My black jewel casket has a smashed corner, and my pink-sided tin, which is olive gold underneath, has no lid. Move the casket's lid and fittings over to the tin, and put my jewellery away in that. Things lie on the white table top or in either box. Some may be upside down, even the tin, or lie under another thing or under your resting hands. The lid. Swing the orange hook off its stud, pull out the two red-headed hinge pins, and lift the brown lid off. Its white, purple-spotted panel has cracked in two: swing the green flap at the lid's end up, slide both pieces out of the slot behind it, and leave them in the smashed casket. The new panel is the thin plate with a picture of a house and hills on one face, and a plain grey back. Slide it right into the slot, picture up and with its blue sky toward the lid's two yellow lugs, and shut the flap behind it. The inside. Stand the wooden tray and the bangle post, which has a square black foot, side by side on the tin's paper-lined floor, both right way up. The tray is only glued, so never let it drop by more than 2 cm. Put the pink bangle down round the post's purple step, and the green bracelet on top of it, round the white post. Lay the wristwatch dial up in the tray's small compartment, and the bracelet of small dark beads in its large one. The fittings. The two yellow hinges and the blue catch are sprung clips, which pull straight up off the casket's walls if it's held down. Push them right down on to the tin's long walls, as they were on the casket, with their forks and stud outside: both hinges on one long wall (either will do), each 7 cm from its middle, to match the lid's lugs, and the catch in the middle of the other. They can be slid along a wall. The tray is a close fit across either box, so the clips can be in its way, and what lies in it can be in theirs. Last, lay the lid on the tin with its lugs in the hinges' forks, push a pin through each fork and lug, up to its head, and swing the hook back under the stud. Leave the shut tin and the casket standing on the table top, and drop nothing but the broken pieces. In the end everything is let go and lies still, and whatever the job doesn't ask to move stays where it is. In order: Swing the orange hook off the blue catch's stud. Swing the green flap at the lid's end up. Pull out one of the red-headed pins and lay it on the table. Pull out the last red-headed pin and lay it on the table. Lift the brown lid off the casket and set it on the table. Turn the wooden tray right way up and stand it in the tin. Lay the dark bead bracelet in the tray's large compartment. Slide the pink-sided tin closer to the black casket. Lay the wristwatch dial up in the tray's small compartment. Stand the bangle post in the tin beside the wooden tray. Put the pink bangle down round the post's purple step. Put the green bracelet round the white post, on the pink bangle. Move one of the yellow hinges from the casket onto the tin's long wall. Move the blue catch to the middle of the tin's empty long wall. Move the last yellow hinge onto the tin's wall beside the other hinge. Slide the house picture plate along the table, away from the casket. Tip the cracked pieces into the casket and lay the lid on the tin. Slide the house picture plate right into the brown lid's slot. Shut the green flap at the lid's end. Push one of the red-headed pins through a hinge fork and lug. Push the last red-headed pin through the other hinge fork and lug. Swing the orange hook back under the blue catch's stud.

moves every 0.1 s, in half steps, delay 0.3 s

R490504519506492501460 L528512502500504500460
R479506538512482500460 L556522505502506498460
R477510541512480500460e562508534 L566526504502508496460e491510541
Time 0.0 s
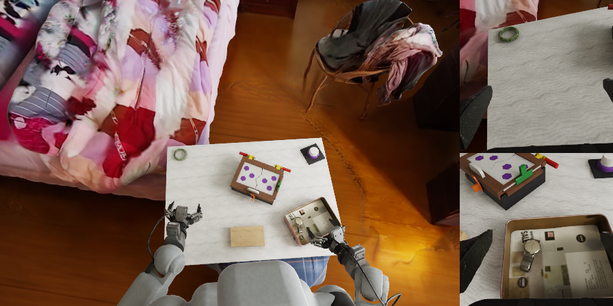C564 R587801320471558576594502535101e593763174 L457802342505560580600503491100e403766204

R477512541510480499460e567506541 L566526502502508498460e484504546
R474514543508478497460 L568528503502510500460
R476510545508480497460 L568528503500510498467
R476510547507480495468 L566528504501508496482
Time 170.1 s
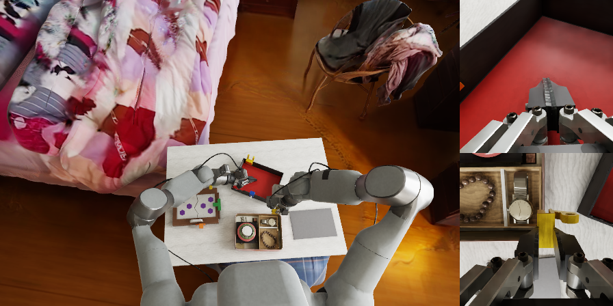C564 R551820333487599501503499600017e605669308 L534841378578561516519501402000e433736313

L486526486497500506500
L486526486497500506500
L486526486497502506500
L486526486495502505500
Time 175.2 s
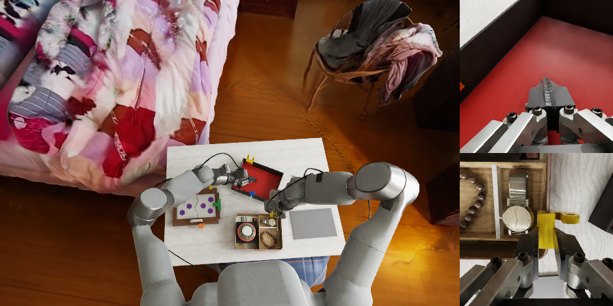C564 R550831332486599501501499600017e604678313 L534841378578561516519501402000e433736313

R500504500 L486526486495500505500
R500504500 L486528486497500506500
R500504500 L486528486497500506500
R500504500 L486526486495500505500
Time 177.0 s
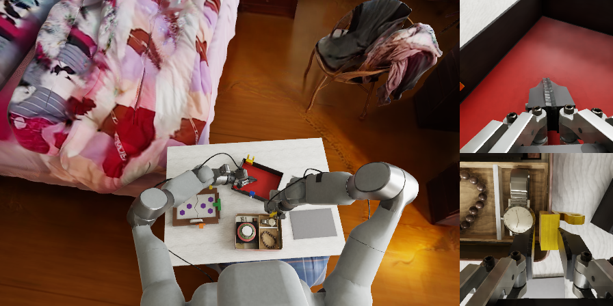C564 R550832332486599500501500600024e604679314 L534841378578561516519501402000e433736313

R504456502 L486526486495500505500
R501440504 L486528486497500506500
R501438506 L486526486497500506500
R499462504 L486526486495500505500
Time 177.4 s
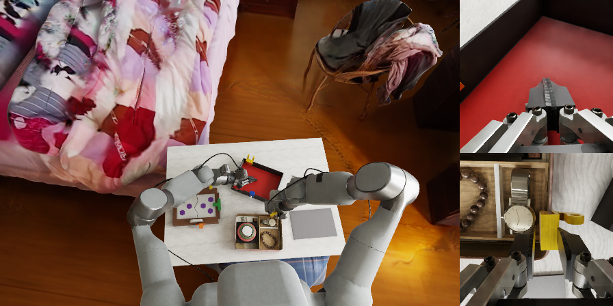C564 R551830332487599500501500600024e604677313 L534841378578561516519501402000e433736313

R499484504 L486526486495500505500
R500496500 L486526486495500505500
R498496502 L486528486497500506500
R498496504 L486526486497500506500
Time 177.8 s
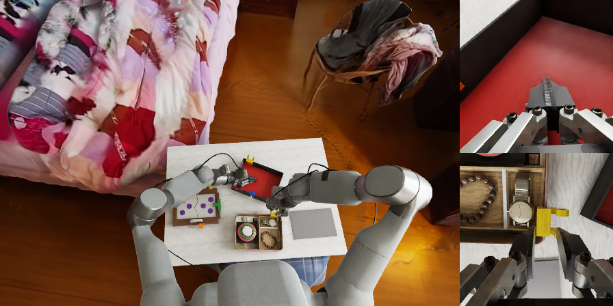C564 R551822332487599501500500600024e606671308 L534841378578561516519501402000e433736313

R498496504 L486526486495500505500
R498496502 L486526486495500505500
R498496504 L486528486495500505500
R498496504 L486528486497500506500
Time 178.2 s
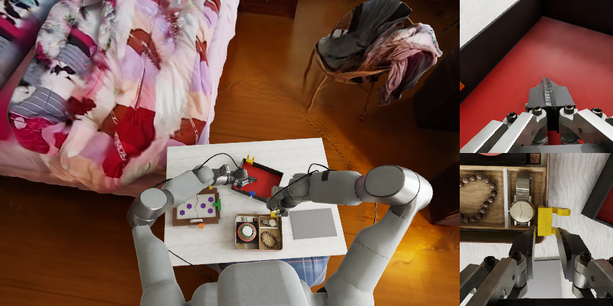C564 R551822332487599500501500600024e606671308 L534841378578561516519501402000e433736313

R498496504 L486526486497500508500
R498496504 L486526486495500507500
R498496504 L486526486495502505500
R498496502 L486526486497502506500
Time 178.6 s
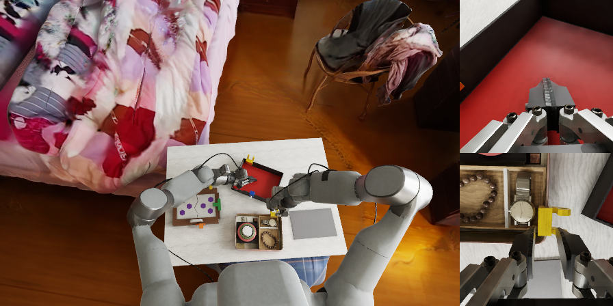C564 R551822332487599500501500600024e606671308 L534841378578561516519501402000e433736313

L486528486497500506500
L486526486497500506500
L486526486495500505500
L486526486495500505500
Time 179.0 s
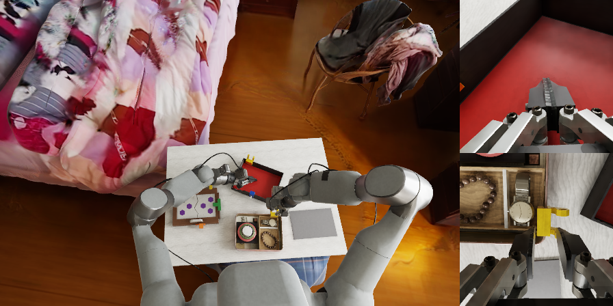C564 R551821332487599501501500600024e606670308 L534841378578561515519501402000e433736313

L486526486497500506500
L486526486497500506500
L486528486495500505500
L486526486495500505500
L486526486497500506500
L486526486497500506500
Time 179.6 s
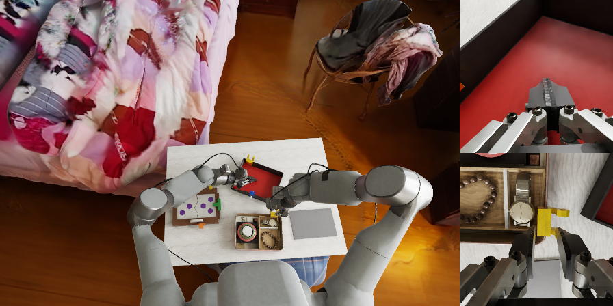C564 R551821332487599500501500600024e606670308 L534841378578561516519501402000e433736313

L486526486495500505500
L486526486495500505500
R481500524503510510500 L486526486497500506500
R462500548505522521500 L486528486497500506500
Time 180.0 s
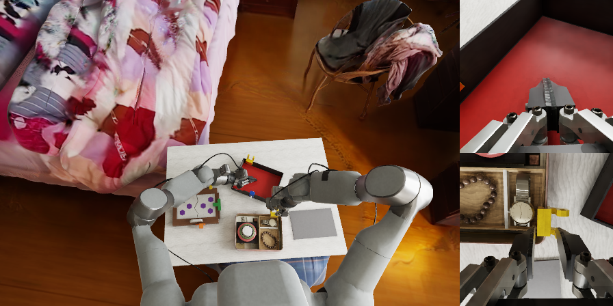C564 R551821332487599501501500600024e606671308 L534841378578561516519501402000e433736313

R456502557507526525500 L486526486495500505500
R457502555505526527500 L486526486495500505500
R459502551505524525500e540550499 L486528486495500505500
R468502546504520519500e534546500 L486526486497500506500
R469502534502514516500 L486526486497500506500
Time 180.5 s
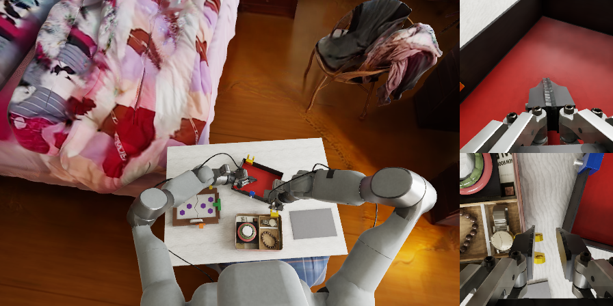C564 R543821341473596507516497599024e612676308 L534841378578561516519501402000e433736313

R481502522503508510500 L486526486497500506500
R490508517501508506500 L486526486495502505500
R486512516501508508500 L486528486495502505500
R488512517501508508500 L486528486497500506500
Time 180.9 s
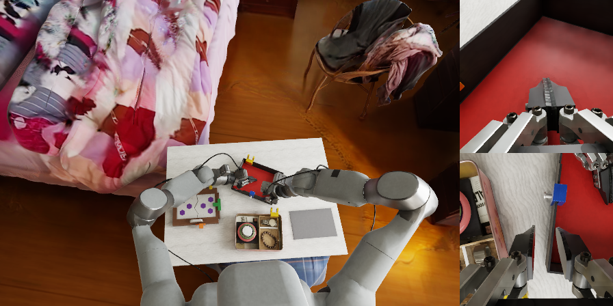C564 R536820350462591514529497596024e617683308 L534841378578561516519501402000e433736313

R493512511501506506500 L486526486497500506500
R493508511501504506500 L486526486495500505500
R493508509499504504500 L486526486495500505500
R493508509499506504500 L486526486497500506500
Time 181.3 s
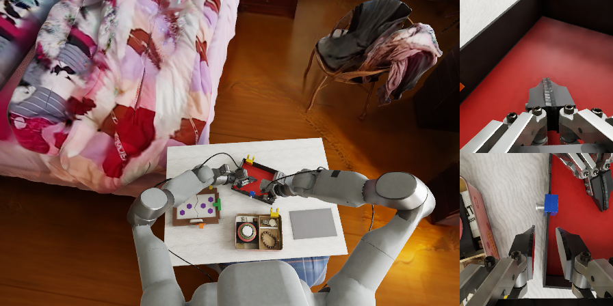C564 R533822353458589517534498594024e618687308 L534841378578561515519501402000e433736313

R493506507501504504500e508518501 L486526486497500506500
R493508507501504504500 L486528486495500505500
R495506505 L486526486495500507500
R498504502 L486526486497500508500
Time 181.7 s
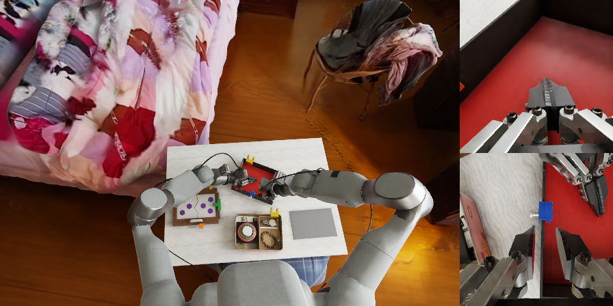C564 R532823355455587519537499593024e618689309 L534841378578561516519501402000e433736313

L486526486497500506500
L486526486497500506500
L486526486495500505500
L486526486495500505500
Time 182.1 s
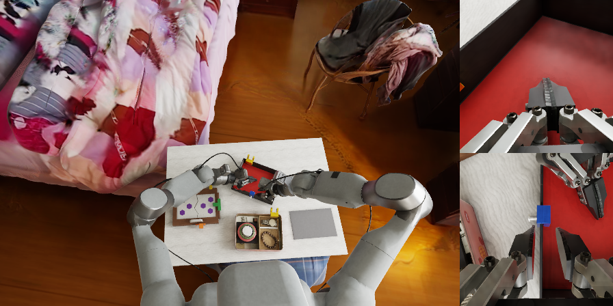C564 R531823356455587520539499592024e619691309 L534841378578561516519501402000e433736313

L486526486495500505500
L486526486497500506500
L486526486497500506500
L486526486495500505500
L486526486495502505500
L486526486495500505500
L486526486497500506500
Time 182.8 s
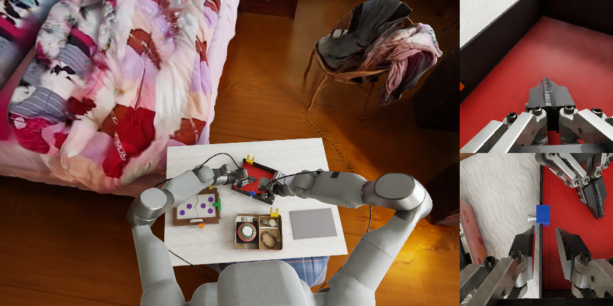C564 R531824356454587520539499592024e619691309 L534841378578561516519501402000e433736313

L486528486497500506500
L486526486497500506500
L486526486497500506500
L486526486495500505500
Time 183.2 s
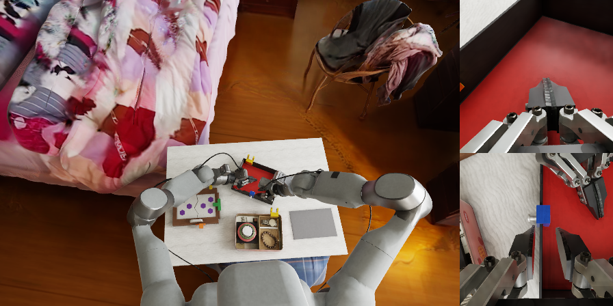C564 R531824356454587520539499592024e619691309 L534841378578561516519501402000e433736313

L486526486495500505500
L486526486495500505500
R492512501498500502500 L486526486497500506500
R485522504 L486526486497500506500
R485524504498502502500 L486526486495500505500
R489516505 L486526486495502505500
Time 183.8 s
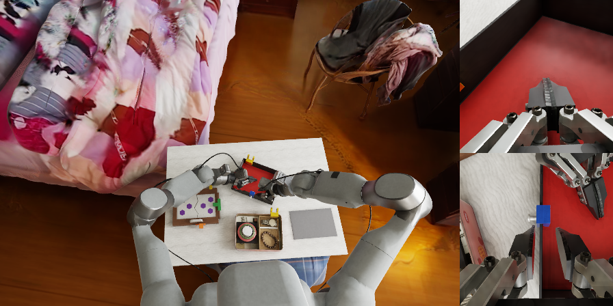C564 R531824356454587520539499592024e619691309 L534841378578561516519501402000e433736313

R494512503 L486526486495500505500
R493510505 L486526486497500506500
R494510503 L486526486497500506500
R494510503 L486526486497500506500
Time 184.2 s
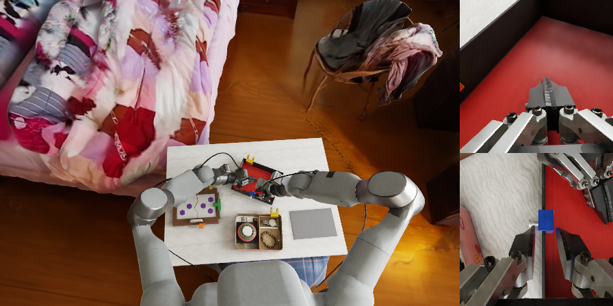C564 R528828356454586519539501592024e617694312 L534841378578561515519501402000e433736313

R496510503 L486526486497500506500
R496510503 L486526486495500505500
R496508503 L486526486495500505500
R498502502 L486526486495500505500
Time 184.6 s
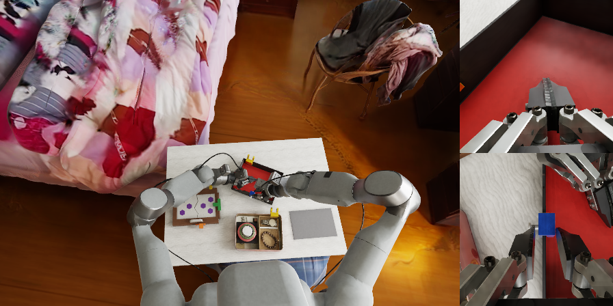C564 R527830357454586519539501592024e615696313 L534841378578561516519501402000e433736313

L486526486497500506500
L486526486497500506500
L486526486495500505500
L486526486495502505500
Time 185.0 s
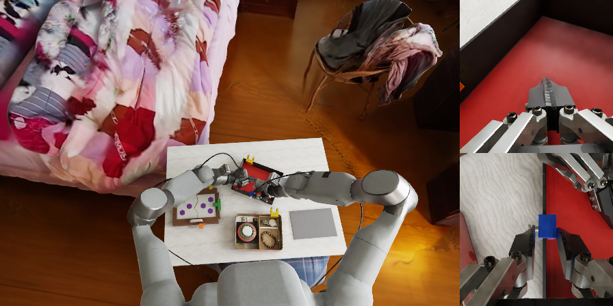C564 R526831357454586519539501592024e614697314 L534841378578561516519501402000e433736313

L486526486495500505500
L486526486497500506500
L486528486497500506500
L486526486497500506500
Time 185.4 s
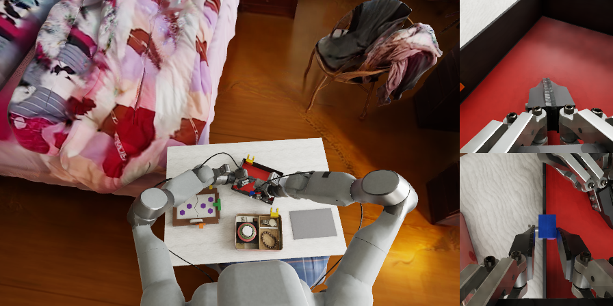C564 R526831357454586519539501592024e614697314 L534841378578561515519501402000e433736313

L486526486497500506500
L486526486495500505500
L486526486495500505500
L486526486495500505500
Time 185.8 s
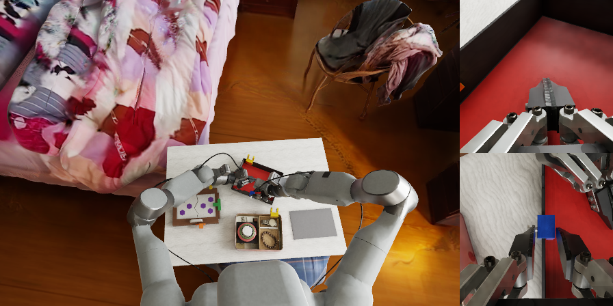C564 R526831357454586519539501592024e615697314 L534841378578561516519501402000e433736313

R500502500498500500476 L486526486497500506500
R500502500498500500476 L486526486497500506500
R500500500500500500485 L486526486495500505500
R500500500500500500484 L486526486495500505500
R500502500500500500484 L484526486495500505500
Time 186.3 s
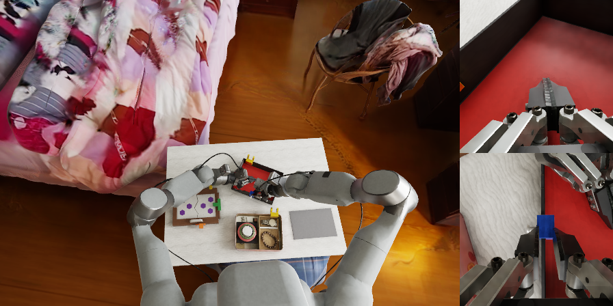C564 R526831357454587519540501592016e615697314 L534841378578561516519501402000e433736313

L486526486497500506500
L486526486497500506500
L486526486495502505500
L486526486495502505500
L484528486497500506500
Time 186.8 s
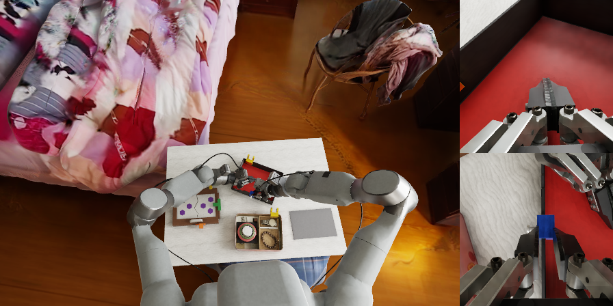C564 R526831357454587519540501592016e614697314 L534841378578561516519501402000e433736313

L486526486497500506500
L486526486495500505500
L486526486495500505500
L484526486495500505500
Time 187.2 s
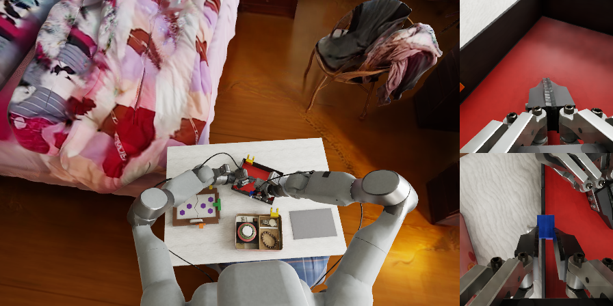C564 R526831357454587519540501592016e614697314 L534841378578561515519501402000e433736313

L486526486497500506500
L486526486497500506500
L486526486495500505500
L486526486495500505500
L486526486497500506500
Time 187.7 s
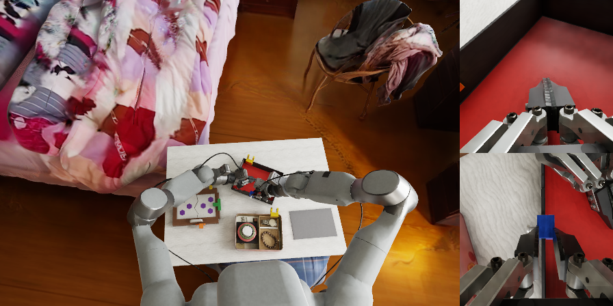C564 R526831357454587519540501592017e614697314 L534841378578561516519501402000e433736313

R500490500 L484526486497500506500
R500480500 L486526486495500505500
R500472500 L486526486495500505500
R498470502 L484528486495500505500
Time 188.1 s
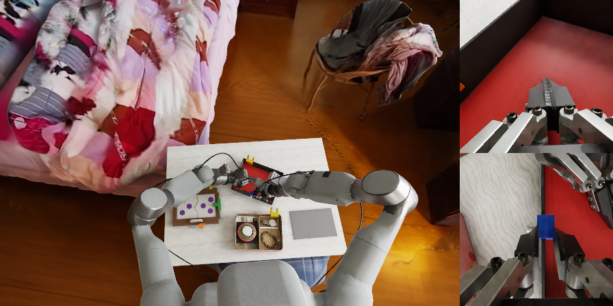C564 R526831357454587519540501592017e615697314 L534841378578561516519501402000e433736313

R496456501 L486526486497500506500
R498444502 L486526486497500506500
R498462502e518486484 L486526486497500506500
R498486500e511502491 L486526486495500505500
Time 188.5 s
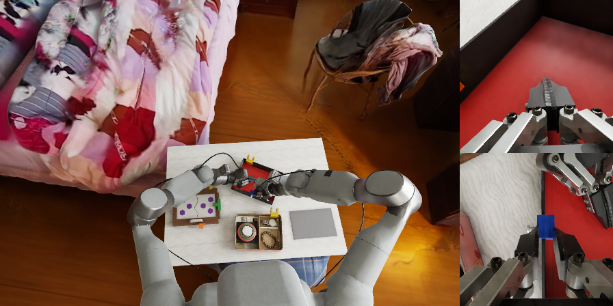C564 R527827357454587519540501592017e616694312 L534841378578561516519501402000e433736313

R499500494 L486526486495500505500
R499500494 L486526486495500505500
R499500496 L486526486497500506500
R499500496 L486528486497500506500
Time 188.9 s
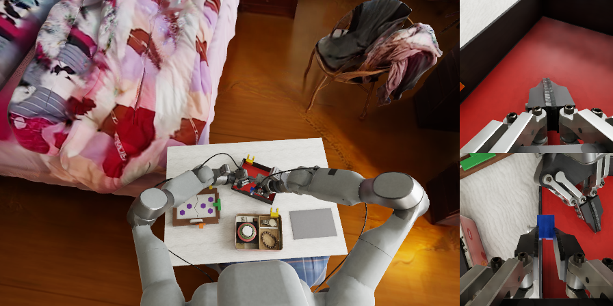C564 R527821358454586520540501592017e618691310 L534841378578561516519501402000e433736313

R499500496 L486526486495502505500
R501500496 L484526486495502505500
R501500496 L484526486497500506500
L486526486497500506500
L486526486495500505500
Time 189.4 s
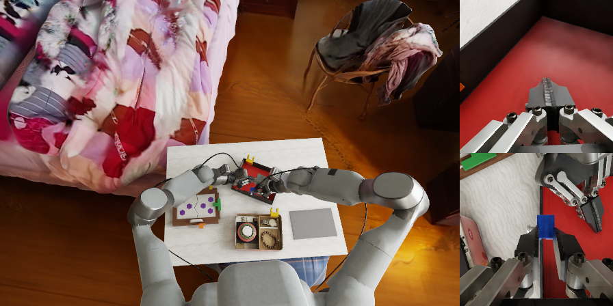C564 R526821358454586519540501592017e618692310 L534841378578561515519501402000e433736313

L486526486495500505500
L486528486495500505500
L486526486497500506500
L486526486497500506500
